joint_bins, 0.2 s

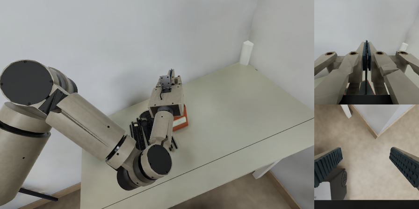R joints 118 -87 69 82 -9 -59 -154, 410 -447 -235, 32 -3 -95, -2 -100 2, 76. L joints -56 103 36 -103 -44 100 -141, 699 184 282, 95 24 -20, 25 -97 5, 2. Base. Head 25 53. Camera 341 19 607, 53 39 -75, 35 -91 -23

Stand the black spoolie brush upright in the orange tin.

128 128 128 128 128 128 128 255 138 128 130 131 135 132 128 0 128 128 128 128 128
